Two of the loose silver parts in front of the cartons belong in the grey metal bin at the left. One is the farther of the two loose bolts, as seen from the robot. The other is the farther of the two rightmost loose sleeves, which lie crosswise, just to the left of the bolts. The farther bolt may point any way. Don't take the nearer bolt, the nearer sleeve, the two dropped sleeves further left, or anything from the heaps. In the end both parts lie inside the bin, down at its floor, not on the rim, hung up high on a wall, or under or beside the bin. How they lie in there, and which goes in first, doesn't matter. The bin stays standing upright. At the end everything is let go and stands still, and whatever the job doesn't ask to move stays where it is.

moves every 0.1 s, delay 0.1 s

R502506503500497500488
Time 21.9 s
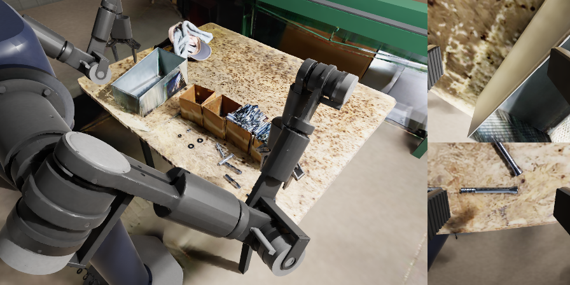C546 R542663367496600496568500426075e522638323 L400662526496600497600504492075e384639480

R505512506501495500488
R508520510502481500480
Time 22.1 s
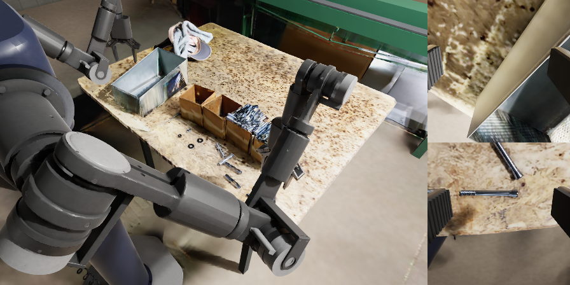C546 R543665369496600497571500429062e522638322 L400662526496600497600504492075e384639480

R510526513503468499490e508498477
R511528512502466498482e509496475
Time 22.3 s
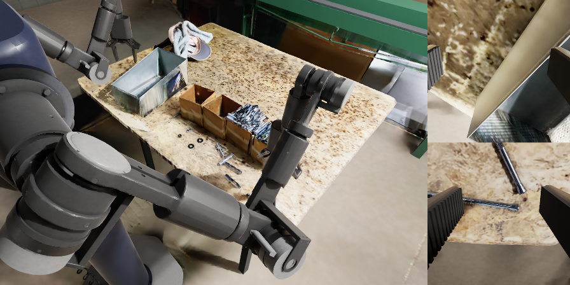C546 R544669372497600499582501443055e522638320 L400662526496600497600504492075e384639480

R513528509501465497489
R510523508501478499493
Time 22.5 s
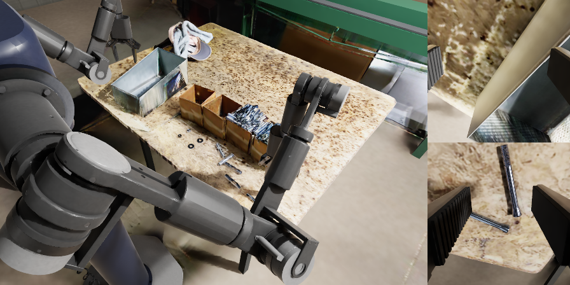C546 R546675375500600500595500468043e524638315 L400662526496600497600504492075e384639480

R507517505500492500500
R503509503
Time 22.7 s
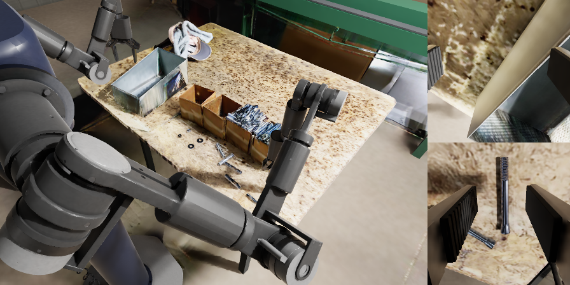C546 R548680377501600501598500481038e524638313 L400662526496600497600504492075e384639480

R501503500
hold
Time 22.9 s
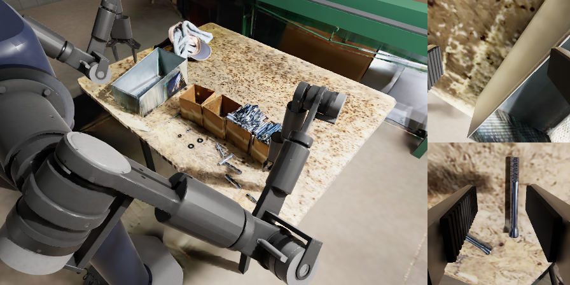C546 R548680377501600501598500482038e524638313 L400662526496600497600504492075e384639480

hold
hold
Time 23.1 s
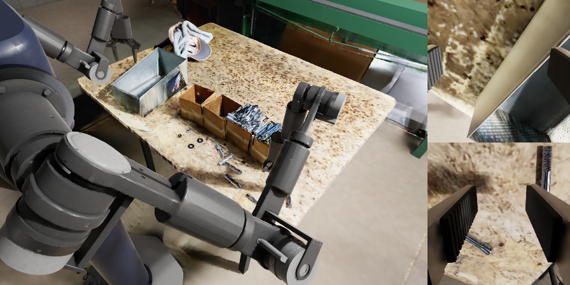C546 R548681377500600501598500482038e524638313 L400662526496600497600504492075e384639480

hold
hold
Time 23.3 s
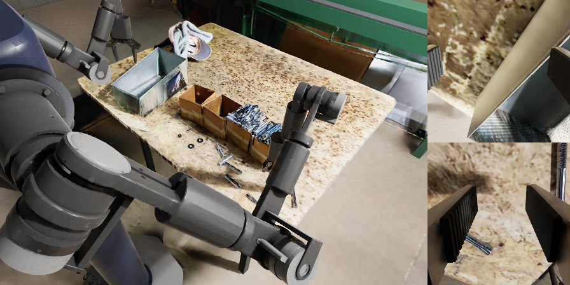C546 R548681377500600500598500481038e524638313 L400662526496600497600504492075e384639480

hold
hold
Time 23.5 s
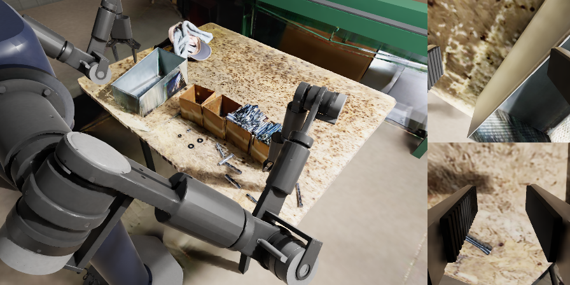C546 R549681377500600500598500481038e524638313 L400662526496600497600504492075e384639480

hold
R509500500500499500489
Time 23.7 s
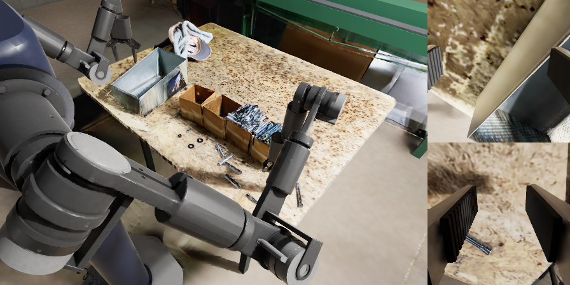C546 R549681377500600500598500481038e524638313 L400662526496600497600504492075e384639480

R518499501500498500489
R535499502500495500504
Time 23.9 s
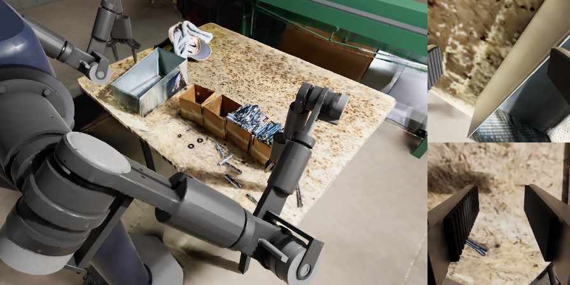C546 R551681377500600500598500483031e525637313 L400662526496600497600504492075e384639480

R549499503500492500514
R541498501499495500510
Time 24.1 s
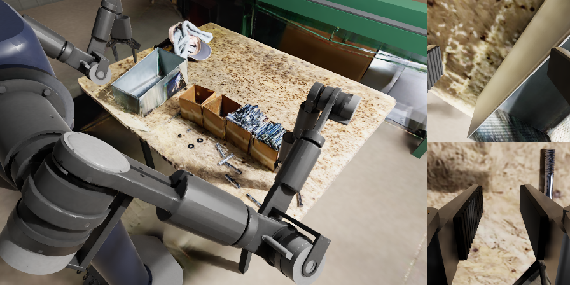C546 R559681378500600501599500488033e527633314 L400662526496600497600504492075e384639480

R527497501
R512498501
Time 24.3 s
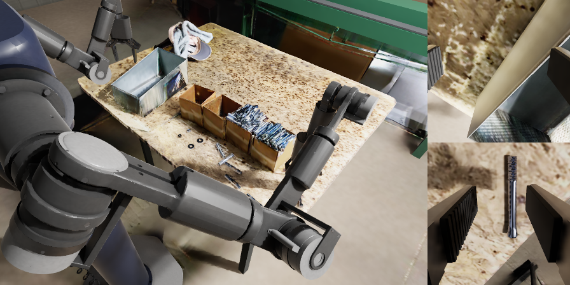C546 R567681378500600500600500491039e530629315 L400662526496600497600504492075e384639480

R503499500
hold
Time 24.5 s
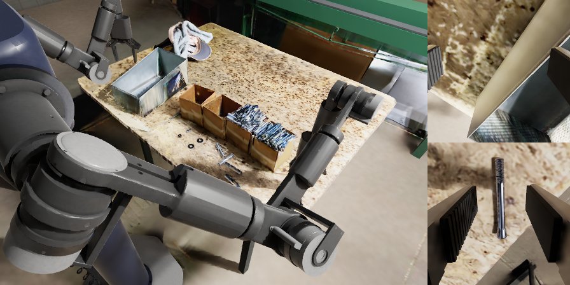C546 R569681378500600500600500491039e531628316 L400662526496600497600504492075e384639480

hold
R500506496501499500490
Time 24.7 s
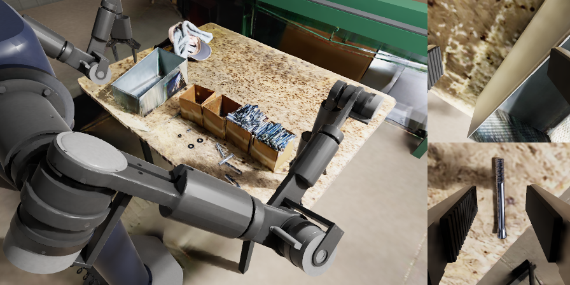C546 R569681378500600500600500491039e531628316 L400662526496600497600504492075e384639480

R499512492501499500490
R498521484500500500493
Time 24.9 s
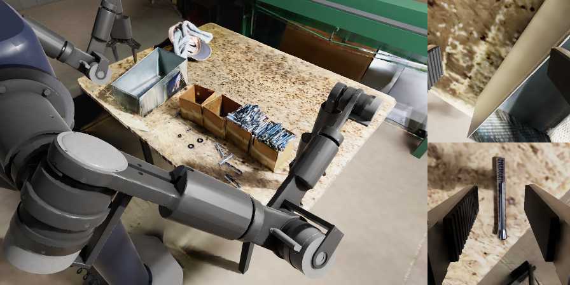C546 R568682377500600500600500492032e530629314 L400662526496600497600504492075e384639480

R497526480
R498521483
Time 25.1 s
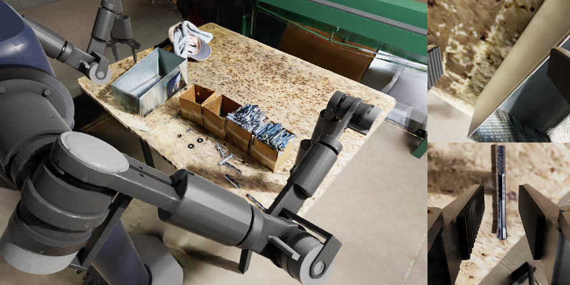C546 R568687375500600501600500492027e529632311 L400662526496600497600504492075e384639480

R499513488
R499506495500499500472
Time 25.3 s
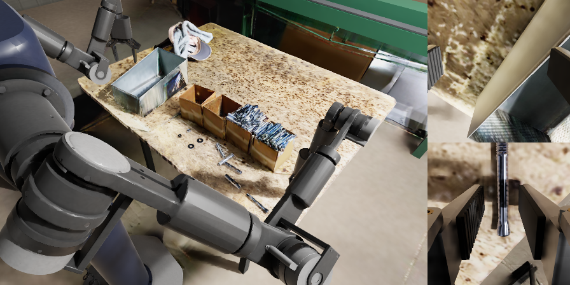C546 R568690371500600500600500492027e528634307 L400662526496600497600504492075e384639480

R499503497500499500472
R500501499500500500483
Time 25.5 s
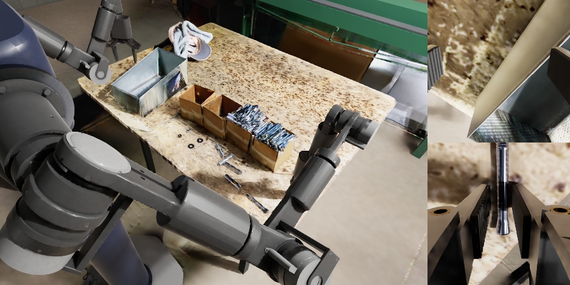C546 R568691371500600501600500493010e528634306 L400662526496600497600504492075e384639480

R501500499500500500490
R500500500500500500490
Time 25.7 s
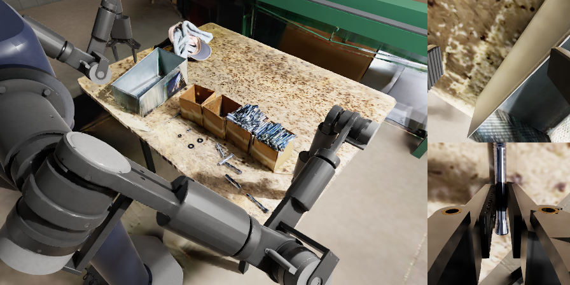C546 R568691371500600501600500493010e528634306 L400662526496600497600504492075e384639480

R500500500500500500490
R498492498 L500492500
R496484496 L500485500
R489468497 L508471497
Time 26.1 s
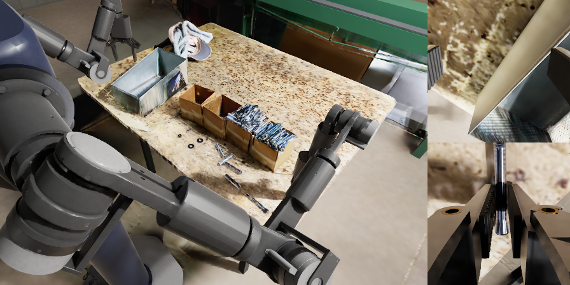C546 R567690370499600500600501493010e528634306 L400661525496600497600504492075e385637481

R482455498501501500490 L515461493
R468454514503504503490 L535467484500502498500
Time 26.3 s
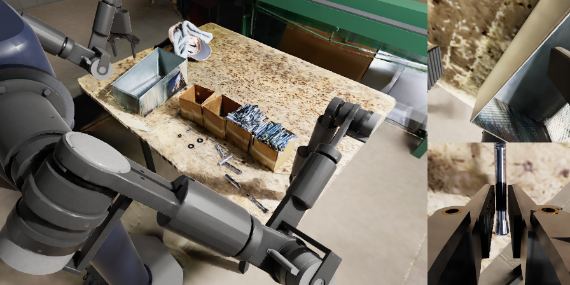C546 R563682369499600500600501492010e529633306 L402654524495600497600504492075e388633482

R456459529505506507490 L552477475499503497500
R447469545508507511490 L561487464498508495490
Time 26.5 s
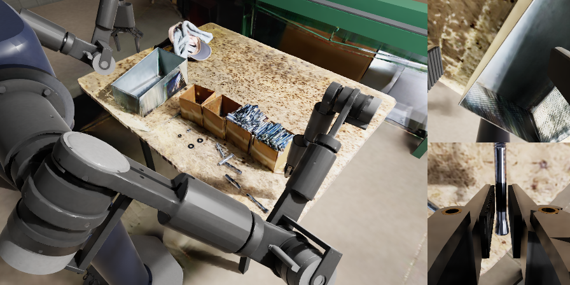C546 R556673372495600502599505488010e530631309 L410648521497600497600503492075e393628480

R443478552509509514490 L563492458497511492490
R441484554508510516490 L560497452496512491483
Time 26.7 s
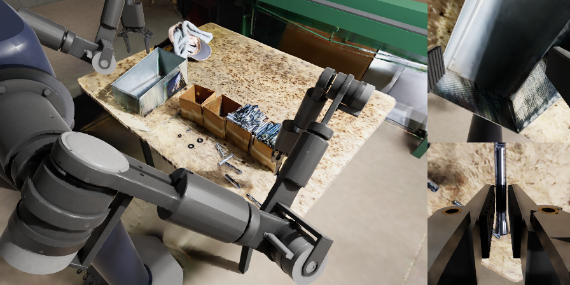C546 R545667381487599508597514481010e527633317 L423646513501600495599498486069e398625476

R440487555508510516490 L555498451497514491491
R440488555507510517490 L551500448498514491485
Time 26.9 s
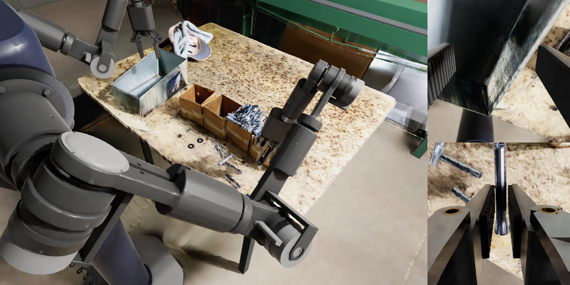C546 R533664392477596515593526474010e522635327 L436645503508599491597490477058e398625474

R440488554506510518490 L548501446498513490491
R439487555506509518490 L546502444498513490484
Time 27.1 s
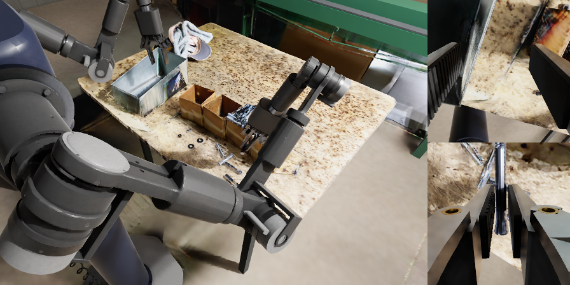C546 R518661405465591523585542467010e514638337 L450645489516598488592481466045e398627474

R439487554506509519490 L546502443498513490491e497505501
R439487553505508517490 L546502444499512491494e499501503
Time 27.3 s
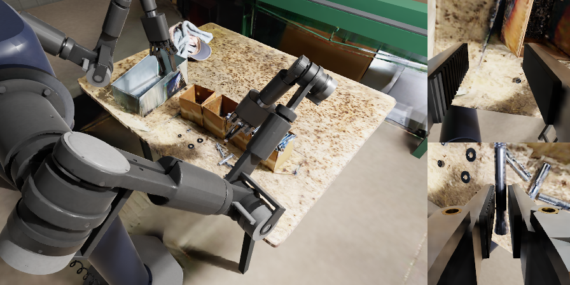C546 R508659414457586528578551463010e509640343 L458645479521597485588474460039e398628473

R439488553504506515490 L544502445500510492500
R445489548502503510490 L539502450500507495500
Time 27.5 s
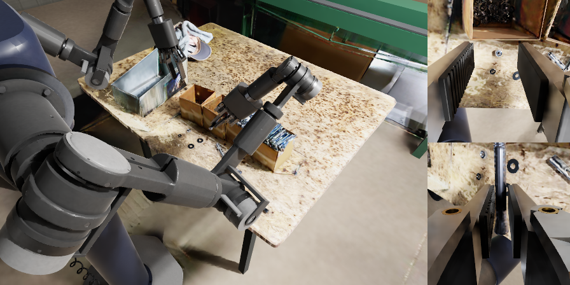C546 R496657425450579534569561461010e500642350 L468645468527595483583468454035e398628473

R450490542501501506490 L535501455500504498500e508485507
R465492529 L524500471e506484511
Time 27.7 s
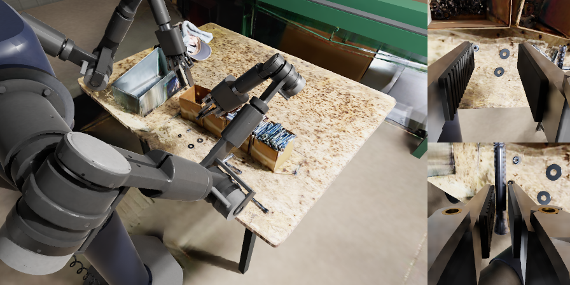C546 R484654436445575536563566459010e492641357 L478645454529593480579465450035e399625474

R478494518 L514501485
R490497508 L506501494
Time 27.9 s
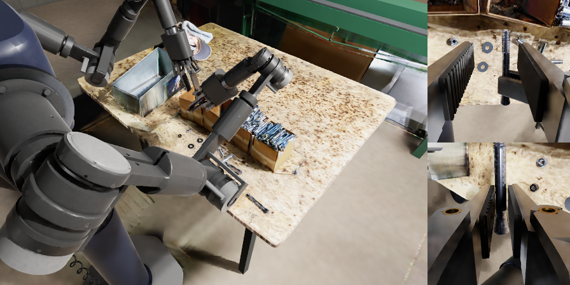C546 R479654439444575536563566460010e489641359 L481645451529594481579465449035e400623474

R496498502e503500498 L501500498e500498504
Re505501496 Le499498505
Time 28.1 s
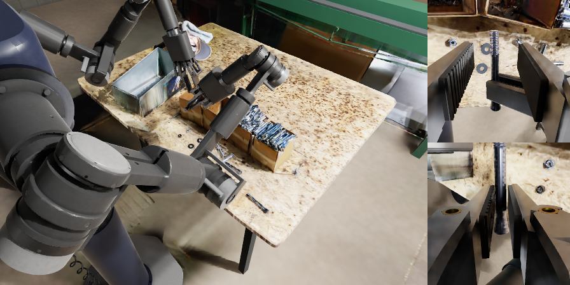C546 R477653441444574536563567460010e489640360 L482645450529594481579465449035e401623475

hold
hold
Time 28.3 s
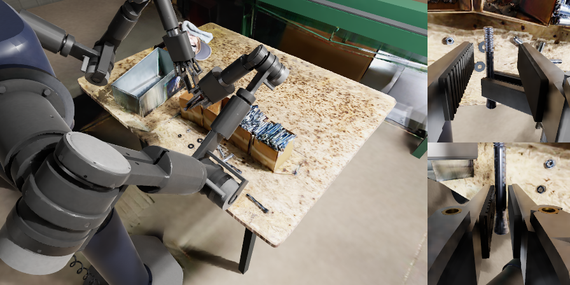C546 R478653441444575536563567460010e490640360 L482645450529594481579465449035e401622475

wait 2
L501509500
L501519500
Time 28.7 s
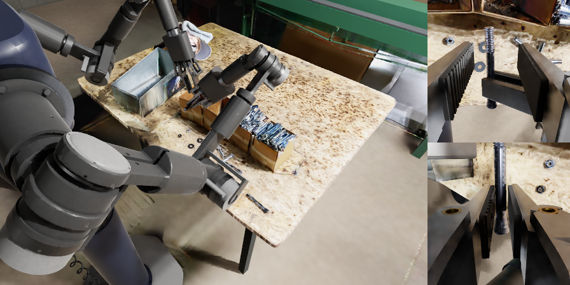C546 R478653441444575536563567460010e490640359 L482646450529594481579465449035e400623475

L502523499500500500493e490506515
L504523497500500500493e490502519
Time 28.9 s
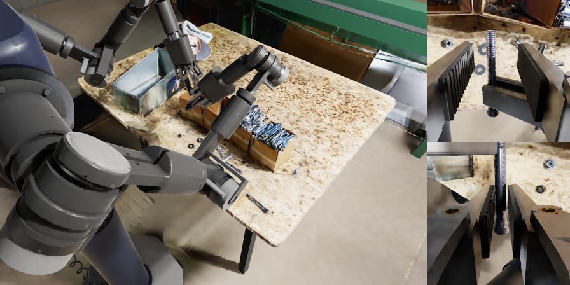C546 R478653441444575536563566460010e490640359 L483649449530593480579464450034e399624476

L502515502501500501467
L500506502501500501473
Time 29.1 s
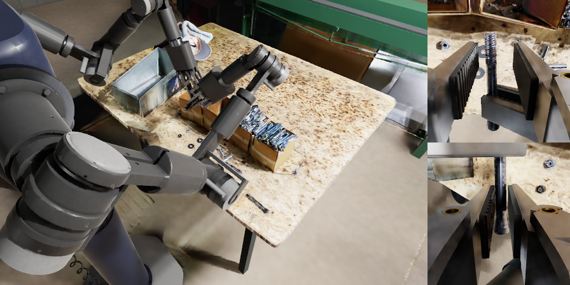C546 R478653441444575536563566460010e490640359 L483654449529594481579465449015e397625480

L500501500500500500485e498494512
L500500500500500500492e497494512
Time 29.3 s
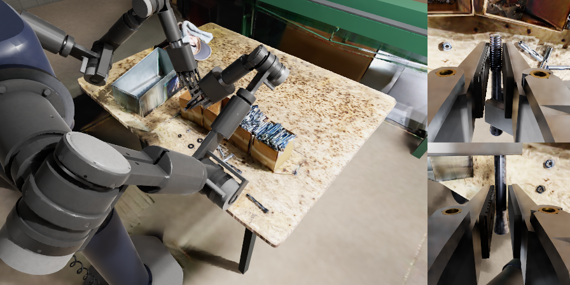C546 R478653440444575536563566460010e490640359 L483654449529594481579465450010e397624481

L500500503501500500492
L500500501500500500492
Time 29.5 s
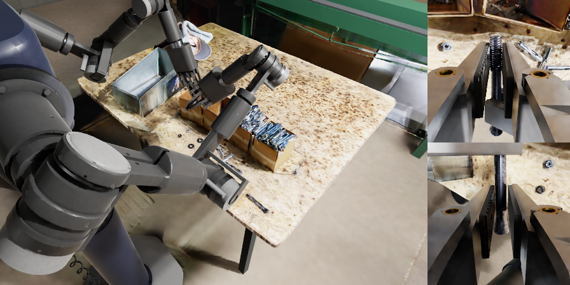C546 R478653441444575536563566460010e490640359 L483654449529594481579465450010e397623483

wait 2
R500500500500500500530
R500500500500500500530
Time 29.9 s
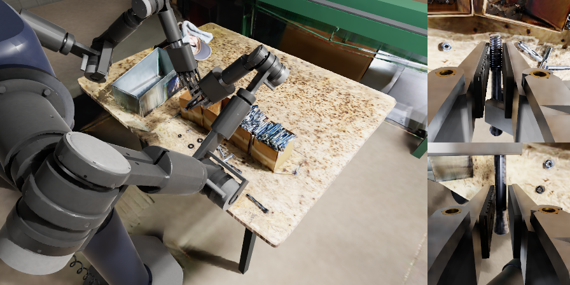C546 R478653441444575536563566460012e490640359 L483654449529594481579465450009e397623483

R505494497500500500526 L495499505e493492519
R509489494500500500508 L490498511e489491527
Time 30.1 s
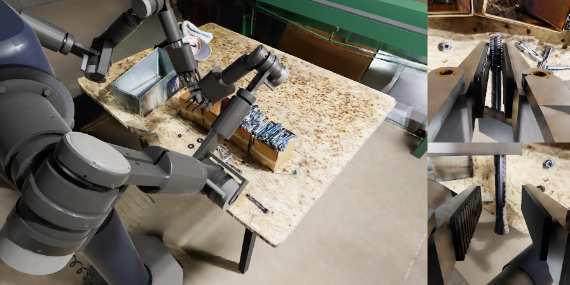C546 R478653440444575536563566460035e490640359 L483654449529594480579465450009e396623484

R522490482496505500500e520495492 L477496531
R534495471491510500500e525495487 L467494540502500501492
